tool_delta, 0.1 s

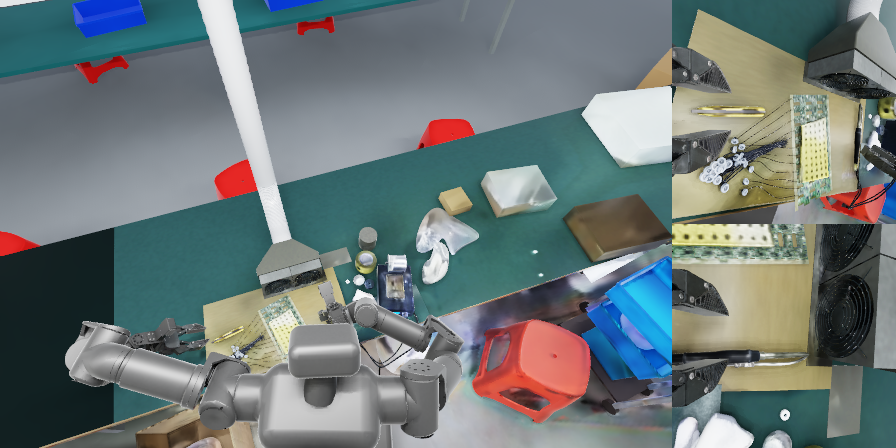R -33 1361 444, -17 89 42, 92 0 38, 48. L -489 1310 333, 63 71 32, 45 0 -89, 43. Camera 1424, -1 85 52, 100 1 0

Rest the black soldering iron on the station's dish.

R500509499500500501501 L500500500500500500501
